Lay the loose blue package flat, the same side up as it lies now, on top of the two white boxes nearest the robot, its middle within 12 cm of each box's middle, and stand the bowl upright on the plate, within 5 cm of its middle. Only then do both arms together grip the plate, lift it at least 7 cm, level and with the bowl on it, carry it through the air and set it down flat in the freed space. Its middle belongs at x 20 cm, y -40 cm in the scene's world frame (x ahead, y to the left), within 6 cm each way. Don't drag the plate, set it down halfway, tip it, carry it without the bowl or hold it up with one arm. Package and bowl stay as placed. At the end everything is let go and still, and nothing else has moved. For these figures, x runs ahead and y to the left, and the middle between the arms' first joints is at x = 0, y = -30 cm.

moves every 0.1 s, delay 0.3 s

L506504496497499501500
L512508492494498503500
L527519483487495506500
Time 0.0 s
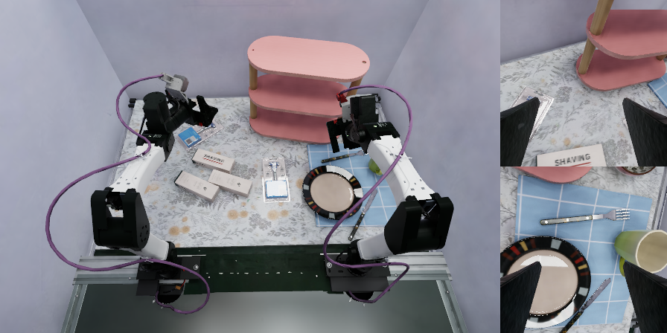C559 R581691391511574567596476511090 L463672412555513583583481448092

L540526474481492509500
L549531465476488513500
L551532460473485515500
L548529461472481516500
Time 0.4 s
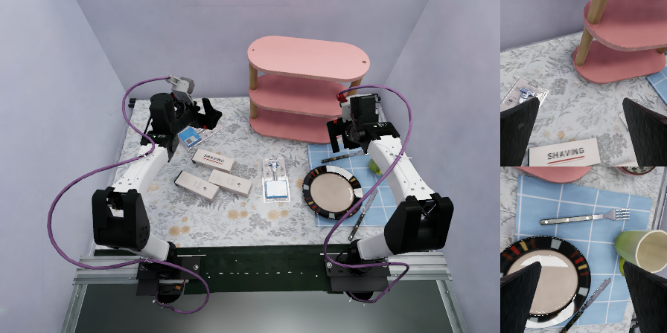C559 R581691391511574567596476511090 L466676410554519582584479449092

L545534463471479516500
L542545464468477518500
L540552461466476519500
L541549459466476519500
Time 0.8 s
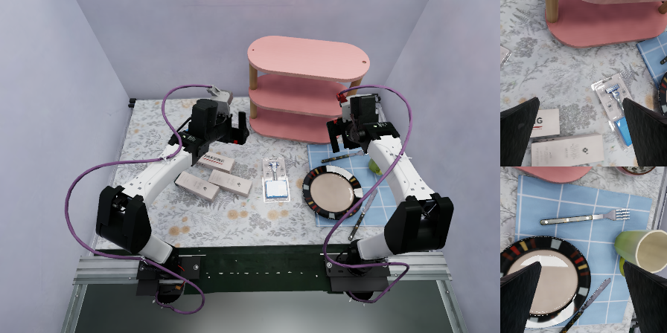C559 R581691391511574567596476511090 L490687395546549574589479459092

L541545457467477519500
L535543458470478518500
L528544459472480517500
L512542466479483515500
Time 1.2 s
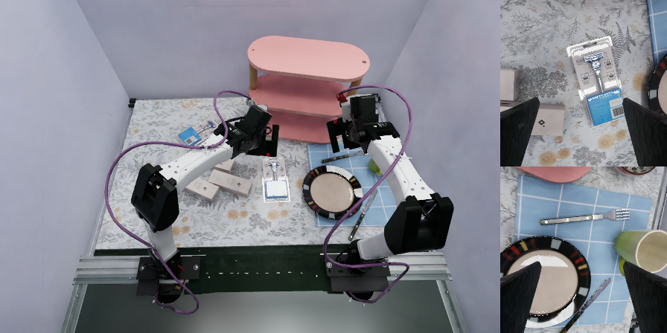C559 R581691391511574567596476511090 L510701384526577558596485477092

L502537474485486512500
L493525483491490508500
L493513492496493504500
L496503498500495501500
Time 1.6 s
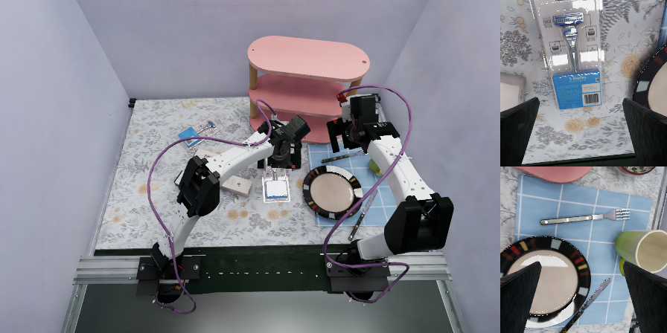C559 R581691391511574567596476511090 L524716374508592538600495492092

L497501498500497501500
L497500499
L498498500
L498498500
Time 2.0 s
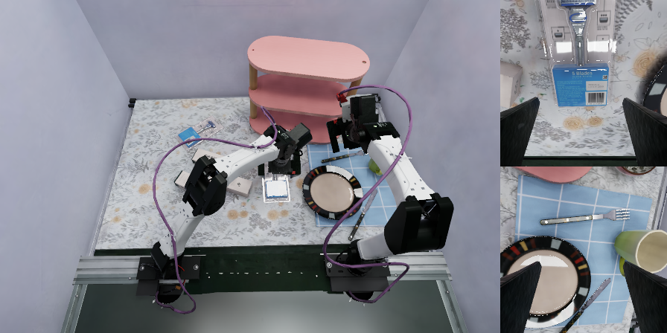C559 R581691391511574567596476511090 L523721371502594533600499498092

L498498500
L498498500
L498498500
L498498500
L497498500
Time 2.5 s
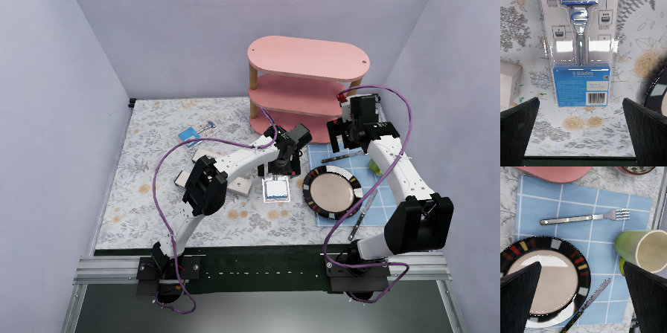C559 R581691391511574567596476511090 L523722371501594533600499499092

L498498500
L498498500
L499498500
hold
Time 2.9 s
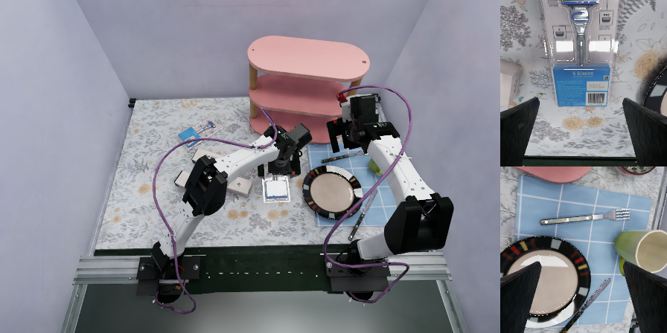C559 R581691391511574567596476511090 L523722371501594533600499500092

hold
hold
L501498500
L501498500
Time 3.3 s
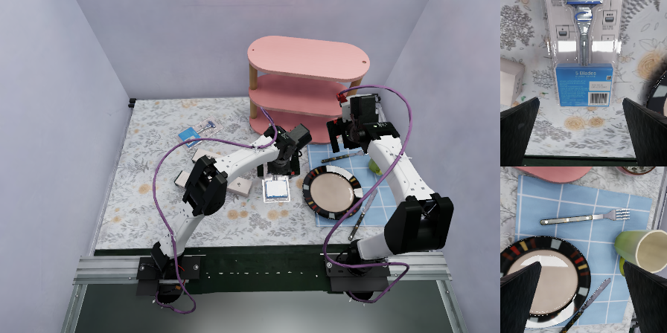C559 R581691391511574567596476511090 L522722371500594533600500500092

L501498500
L501498500
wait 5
L501504501
L501508501
L502519502
L502530502500499500500
L502533502
L503532503
L503529503
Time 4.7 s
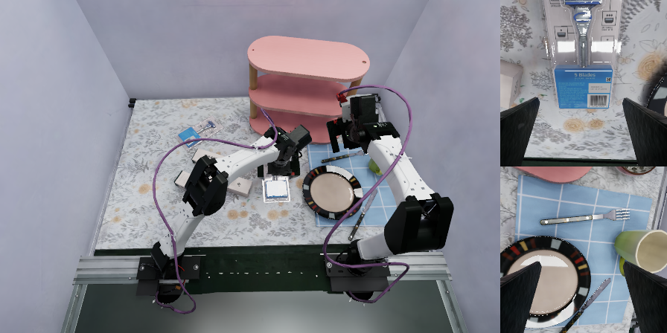C559 R581691391511574567596476511090 L522724371500594533600500500092

L503528502
L502525502
L501523501
L500520500
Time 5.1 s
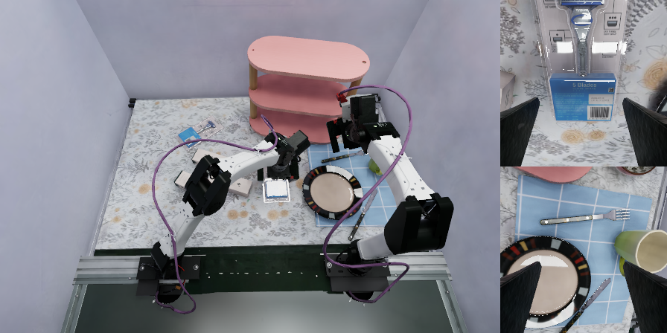C559 R581691391511574567596476511090 L522730371500594534600500500092

L498519499
L498518499
L498518499
L497517498
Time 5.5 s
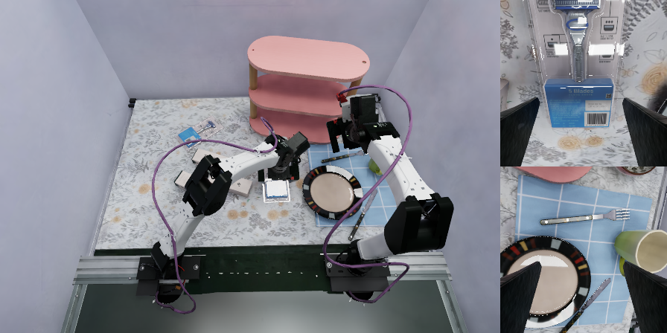C559 R581691391511574567596476511090 L523731372502594535600498500092

L497517498
L497517498498499502500
L498514499
L499508499
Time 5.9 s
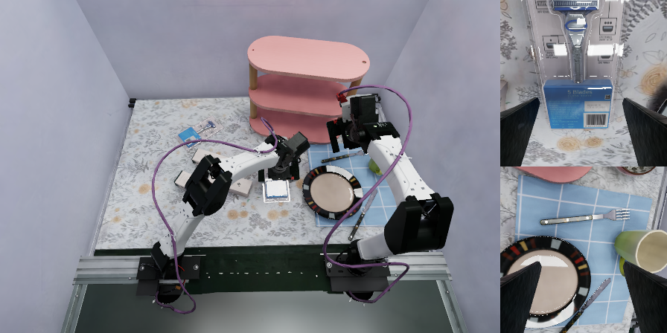C559 R581691391511574567596476511090 L523732372502594535600498500092

hold
hold
hold
hold
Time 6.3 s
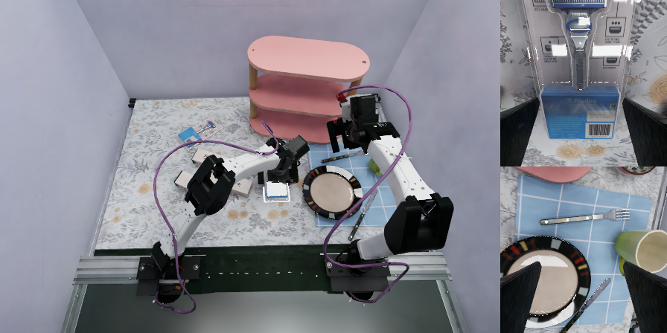C559 R581691391511574567596476511090 L523736371500594533600500501092

hold
hold
L500498500
L500498500
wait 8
R507501503500502501500 L500498500500500500481
R514501506501503502500 L500498500500500500481
R532503513501507505492 L500498500500500500468
R549504520502511508492 L500498500500500500471
R562504531504514511486 L500497500500500500471
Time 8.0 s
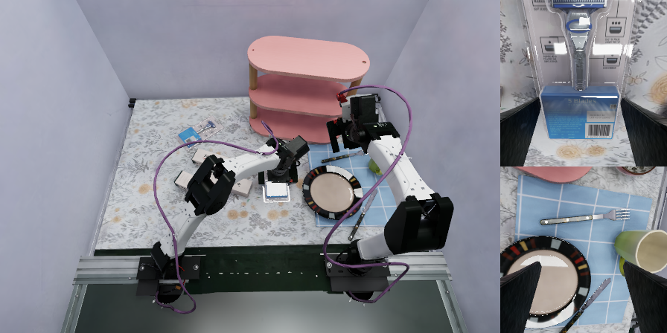C559 R582691392512574566596476510090 L523736371500594533600500501086

R566500540507515513491 L500496500500500500471
R559497554511514514486 L500489501
R553498563512514514491 L501481501
R543504572512515514486 L501463502
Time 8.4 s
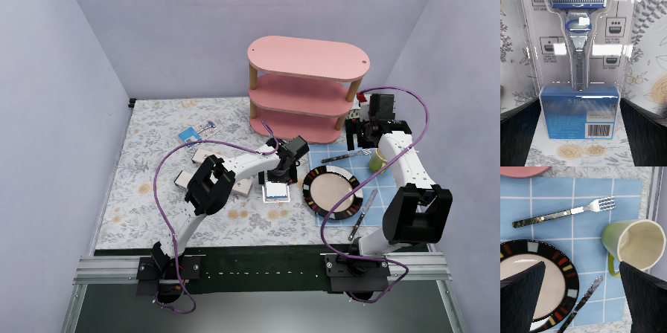C559 R598697394516578561598482496078 L522736371500594533600500501085

R537509577511516514491 L503448502
R532512579511518515486 L498440502502502498490
R530512579511519515491 L489440499501503499490
R525514570511518513489 L468453494500507501490
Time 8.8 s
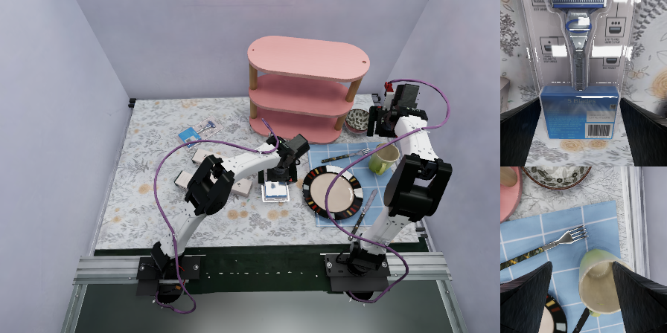C559 R616703410517578560598494480063 L522732371499595532600501501085

R520517559510516512495 L454460492500511501490
R512519538507512509495 L438471493500516499490
R509516527507509506500 L431482496501519498490
R507507517507506503500 L433491499502522496490
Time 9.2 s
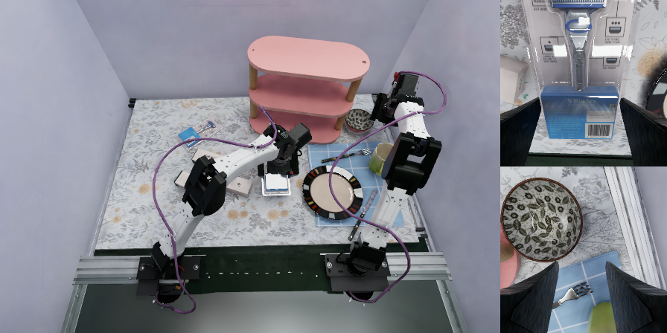C559 R625712432518577561593507464049 L519719370499594533600501499085

R507498514507504501500 L438496500503525495490
R506494512507503500500 L442498501503527494490
R505496508505502501500 L442499501503528494490
R505497506504502501500 L444499502504527494490
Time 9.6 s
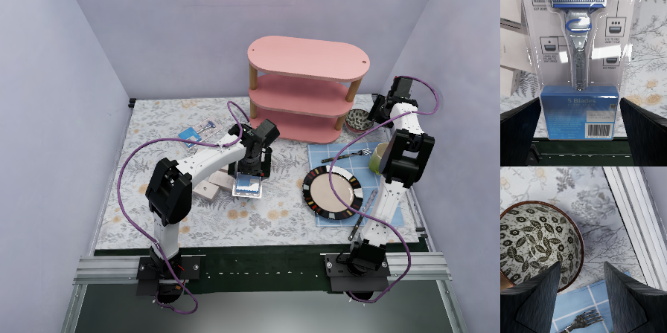C559 R626721438518578560590512457046 L497714366500595530599504489085

R504498504503502501500 L445501502504527495490
R504499504 L458509502504525495490
R504499503 L469517503504523496490
R504499503 L487525505503518496490
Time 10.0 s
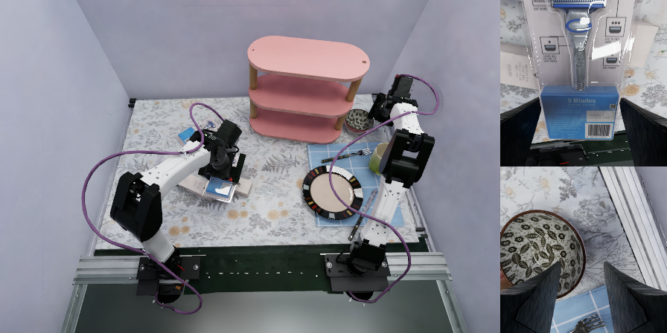C559 R627720440519575563589514457046 L474714363507596528596501472085

R503500502 L499529507503514496490
L507524510504510495490
L509521512505507495490
L508517512504505495490
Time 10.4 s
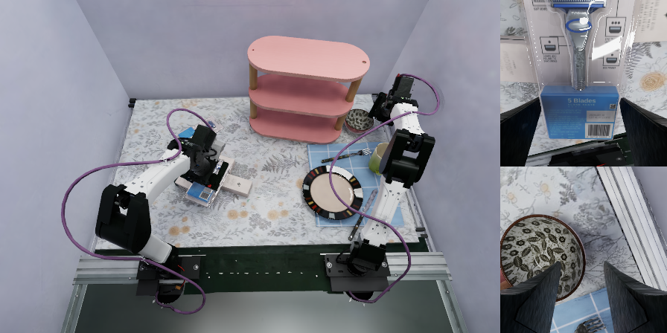C559 R628719440520574564589515456046 L458720361512596526590501457085

L508515511503504496490
L507512509502504496490
L506510508502503497490
L506508506501503497490
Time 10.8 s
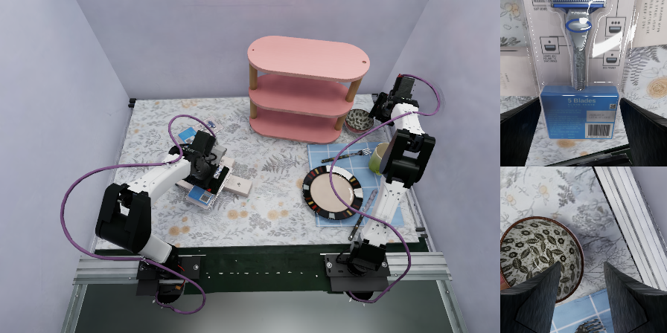C559 R628719441519574564588515455046 L458725361514595528588501453085

L506507506501503497490
L505506506501503497490
L505506505500503497490
L505506505500503497490
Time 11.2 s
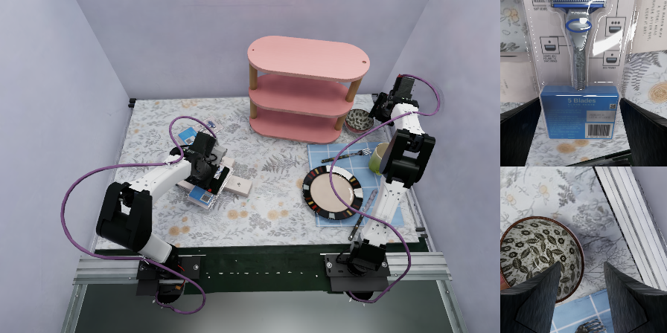C559 R628720441519574564588515456046 L458726362515595529588501452085

L504506504500503497490
L503504503
L502501501
hold
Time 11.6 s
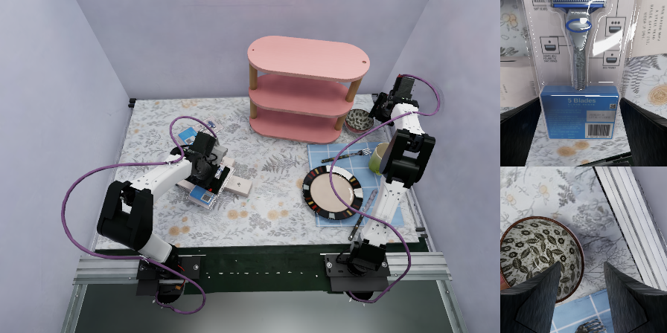C559 R628720441519574564588515456046 L459727363516594529587500451085

hold
hold
hold
R499504500
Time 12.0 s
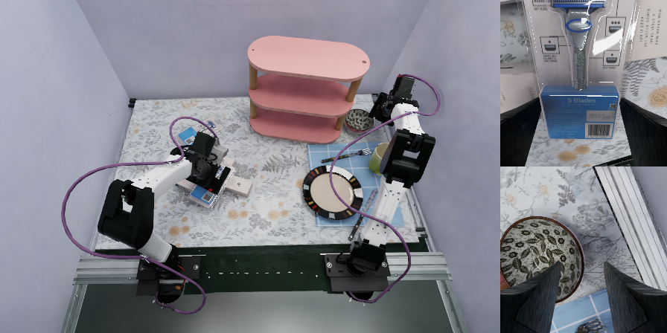C559 R628720441519574564588515456046 L459728364518594529586498450085

R499508500
R499517501 L500499499500499501514
R498525501 L500499500500499501507
R497530501 L500494500500499501507
R497529501 L500488501
R499518501 L500474502
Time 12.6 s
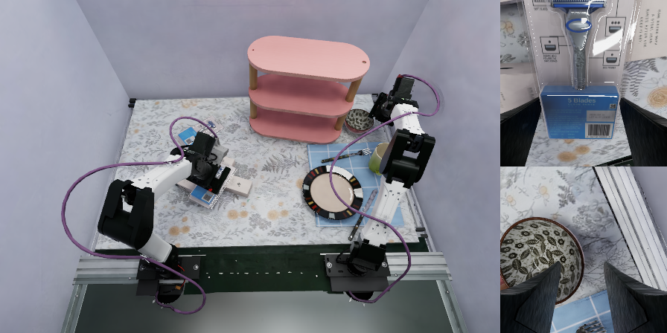C559 R628721441519574565588516456046 L459728364519594529586498450087

R500509502 L500459504
R500502503 L501454505
R500501502 L500456502
R499502501 L498471496
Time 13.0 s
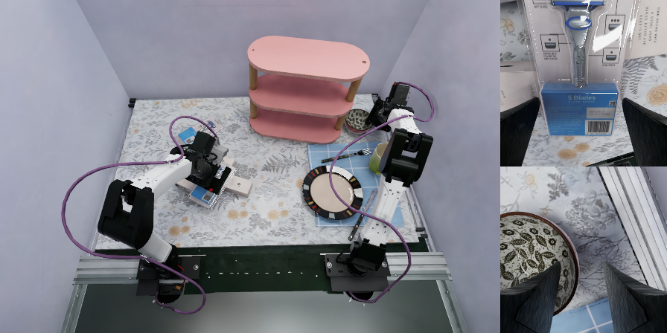C559 R628728440519575563588515455046 L459727363518594528586498450090

R499502500 L496483493
R499503500 L496490494
R498502499 L498490497
L499490499
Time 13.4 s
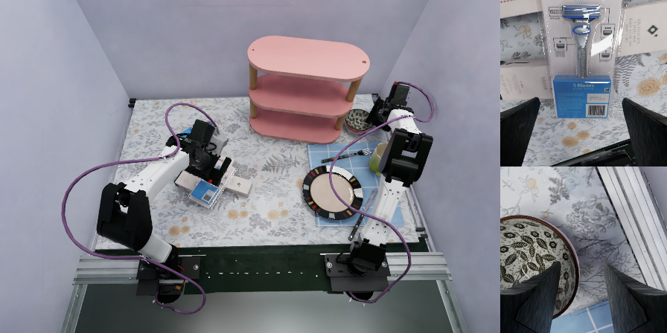C559 R628728441519574564588515456046 L460716366519594529586498450090

L499490500
R499498501 L499490502
R499497501 L500492502
R499498501 L500496501
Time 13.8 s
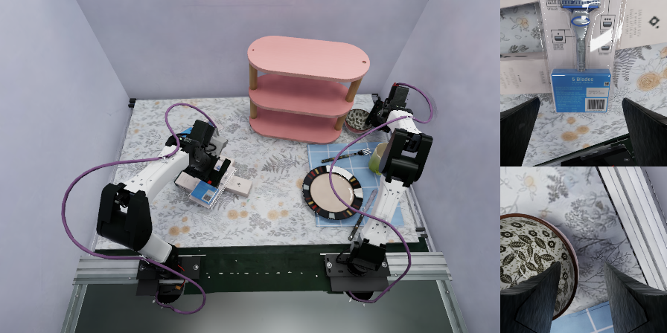C559 R628730440519574564588516455046 L460716364518595527586498450090

R499498501
R500498501
R500498501
R501498500
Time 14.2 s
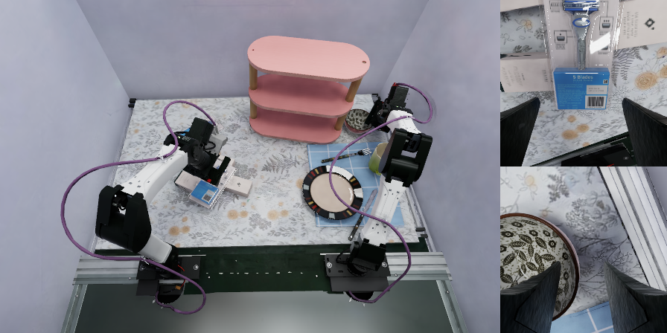C559 R628730441519574564588516455046 L460713365519594529587498450090

R501498500
R501498500
R501498500
R501498500
R501498500
R501498500
R501498500
R501498500
R501498500
R501498500
R501498500
R501498500
R501498500500500500476 L507498499500499498500
R501498500500500500476 L515495499501497495500
R501498500500500500460 L535488499502493490490
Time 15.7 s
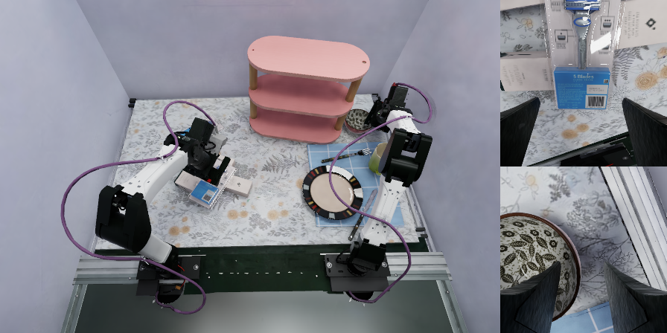C559 R627730441519574564588516455046 L460713365518594529587499450090

R500498500500500500476 L551480500503488485490
R500498501500500500486 L569475502506484479482
R501499499499500499494 L581471505508480474489
R501499499499500499494 L589474508509477471483
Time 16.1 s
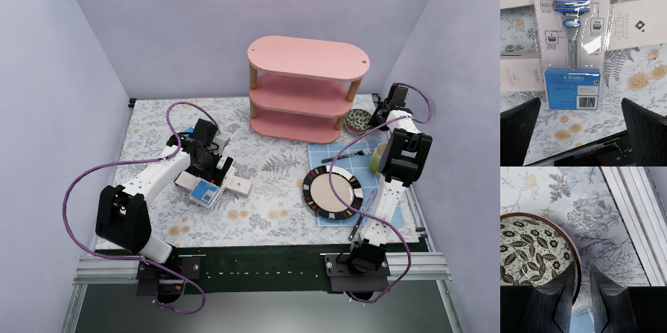C559 R627730441519574564588516456014 L463713364519594529588497452089

R501498499499500499494 L592477510509475470489
R503493499 L594481513509473469483
R504488499 L594487515508472469489
R507475494500499499494 L593497516507472469483
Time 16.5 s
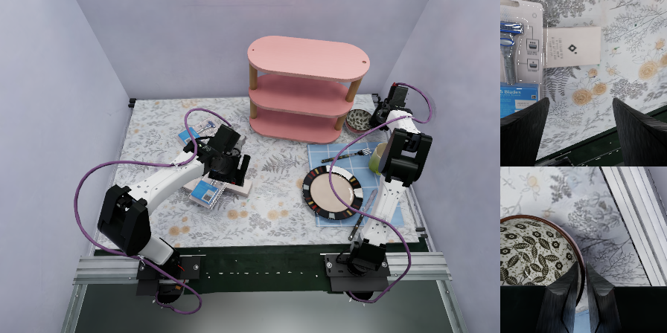C559 R627729441519574564588516455007 L487710360533587535591481463066

R509463490 L591502517507472469489
R508447479502497499494 L585510517508473470484
R510430469503496499494 L578518517508474471490
R506419459506496499494 L561525517507477476490
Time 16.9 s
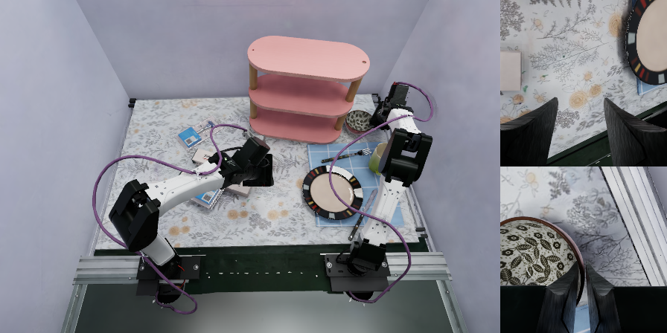C559 R627728440519576562588515455007 L515709359545575548589460479046

R498418452507495500494 L546528518506481479500
R483435444506494501494 L528524519506485484500
R471453442504493502494 L516521517506490488500
R461473441502493503494 L509513515505493492500
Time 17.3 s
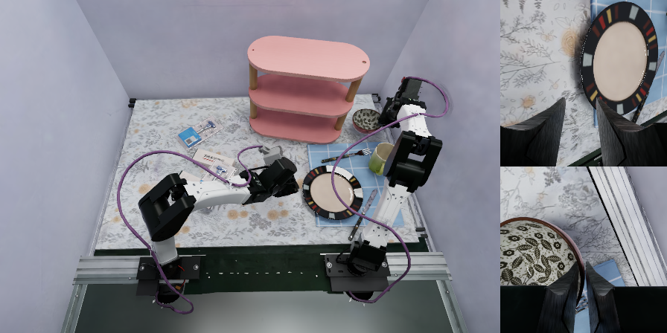C559 R630714430520577561589512456007 L538718358549564559582443493032

R456484442502493503494 L507508512505495494500
R452493445503493502494 L506502509504497495500
R450499446504493502494 L504501508503497497500
R447504450505492502494 L502502506502498498500
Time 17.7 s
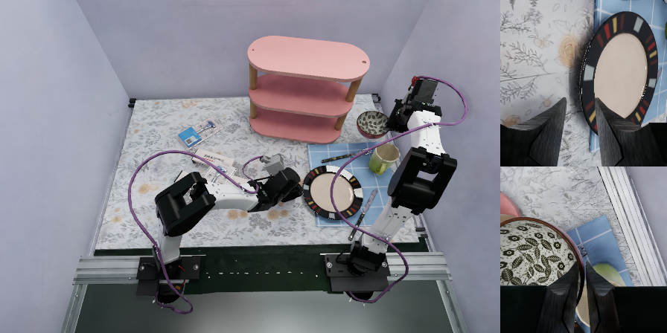C559 R624699411518576562590513458007 L542726361549559564577437499031

R450508453506493501494 L501502506
R455512454507494501494 L501503505
R457516454507495501494 L501503505
R460523457507496501494 L500504504
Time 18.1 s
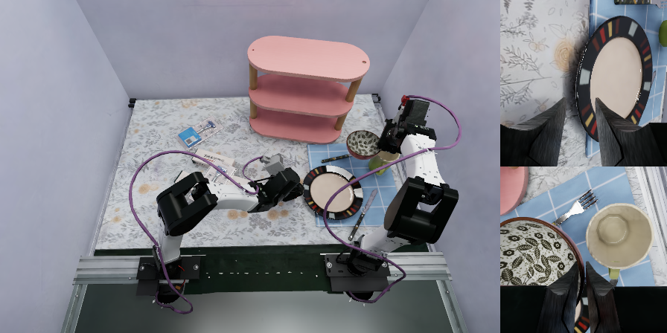C559 R610700390514578561592512463007 L543726362550556566575434499031

R462528460506497501494 L499503504
R470535470505498502494 L499501502
R476539478505499502494
R487536492505501502494
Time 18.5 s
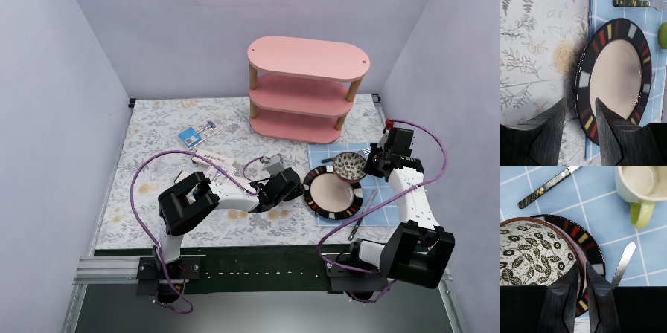C559 R596706372510577563594513470007 L543727363550555567575434499031

R492531501506502501494
R496521510507502501494
R498515514508502501494
R498511514507501502494
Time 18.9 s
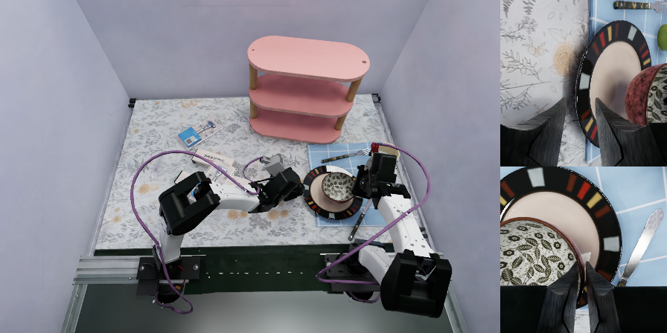C559 R589719360507578562595513472007 L543727363550555567575434499031

R498511512506501502494
R497510510504500502494
R497508508504501502494
R497507506503500502494
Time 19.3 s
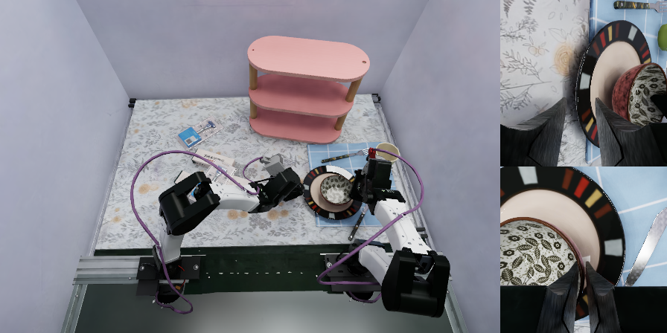C559 R589724361509576564595513472007 L543727363550555567575434499031

R497507505502500502494
R497507504
R497507503
R497507502
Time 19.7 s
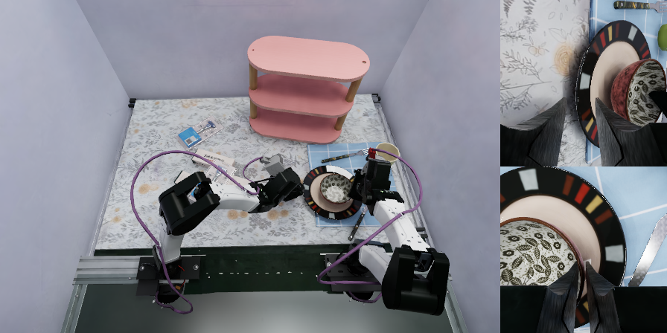C559 R589724362509575566595513472007 L543727363550555567575434499031

R497506500
R498505499
R498505497
R498504496
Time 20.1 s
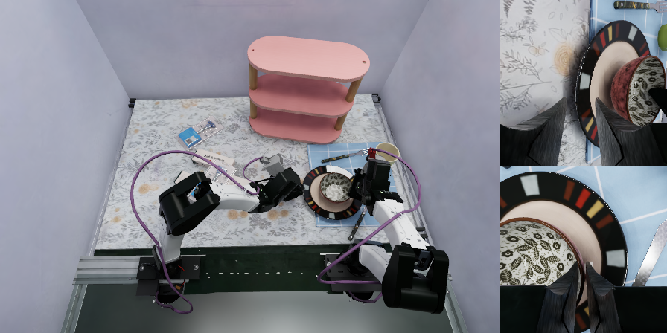C559 R589725364509573568595515471007 L543727363550555567575434499031

R498504496
R499504496
R499504496
R499504496498500500514
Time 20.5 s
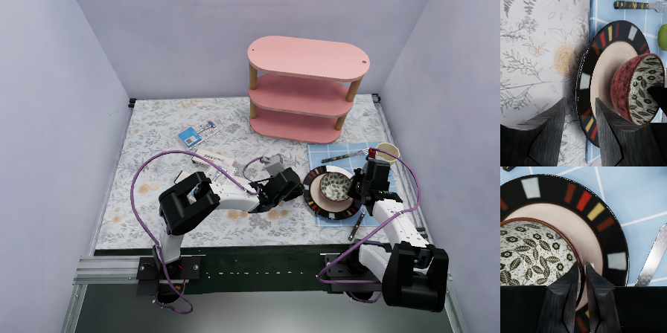C559 R589725364509573568595515471007 L543727363550555567575434499031

R499504496498500500511
R499503496498500500510
R501498500
R502495503
R502495503
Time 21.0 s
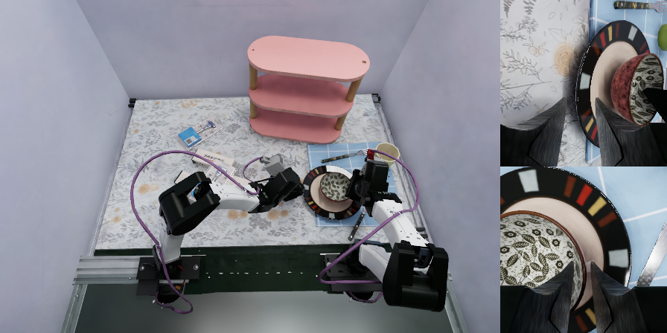C559 R588727363508574567595515472017 L543727363550555567575434499031

R502495503501501500513
R502495503501500500513
R502494503502500500510
R502494504
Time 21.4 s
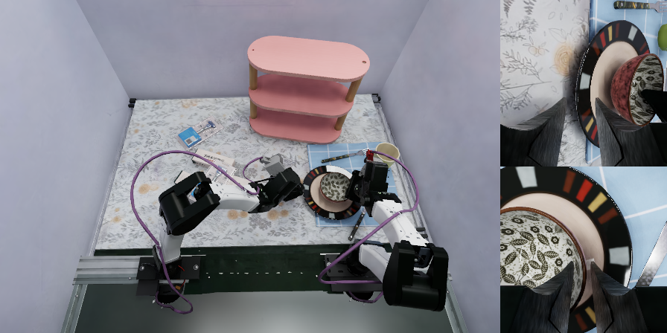C559 R588728363508575566595515472018 L543727363550555567575434499031

R501494505
R500494505
R500489505
R500485504
R501476503502499501500
R502472501500499503500
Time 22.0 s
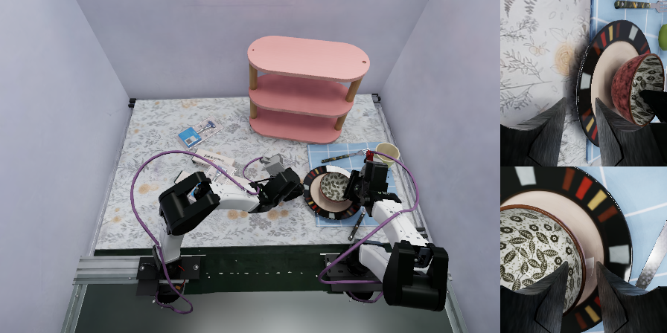C559 R588728362508575565595515472030 L543727363549555567575434499031

R510477500500495511500
R518486498500492518500
R525503497500485528500 L501500500
R523514499501478536500
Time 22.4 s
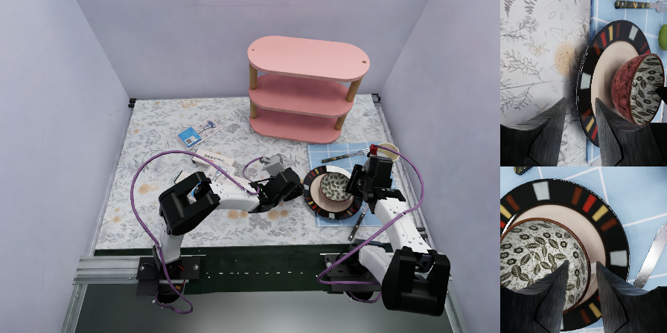C559 R589719365507572569595518473030 L543727363549555567575434499031

R515518503505473539500 L503504499
R508515505509472538500 L504507498
R495514504512476528500 L504512498
R489516502512482519500 L505517498
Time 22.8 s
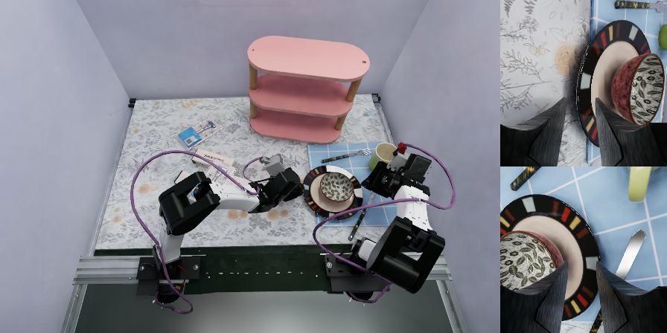C559 R601718365493573568589535471030 L543727363549555567575434499031

R482518498510488512500 L505521498
R484519497507493508500 L504521499
R487517497505496506500 L504514500
R488515495503497505500 L505507501
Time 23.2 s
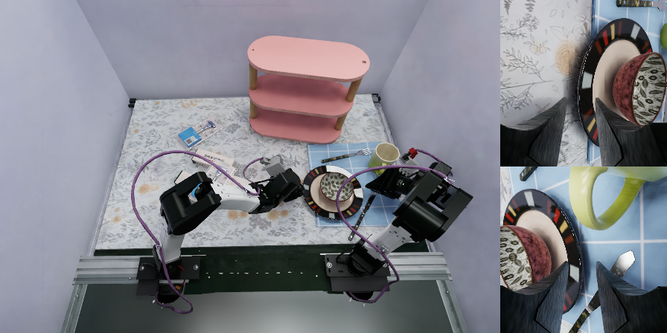C559 R608727367460564566578562487030 L544728363550555567575434499031

R488511494502498505500 L505502502
R488508493501498505500 L505502501
R487507492500498506500 L504503501
R487506492500498507500 L504504501
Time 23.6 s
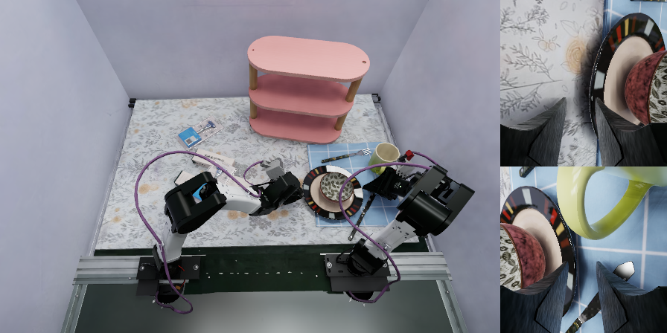C559 R607731368456560567577563494030 L543733362549557566576435499031

R487506492500498507500 L503504500
R487506492500498507500 L502503500
R488505492499499506500
R492503494500499504500
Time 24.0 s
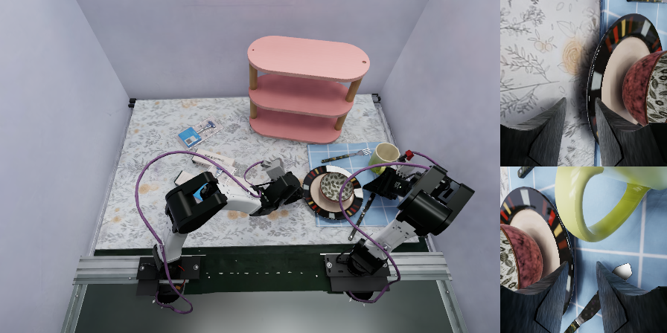C559 R607731369456559567577563496030 L544733362550556567575434499031

R496500497
R498501498
R499501498
R499501498
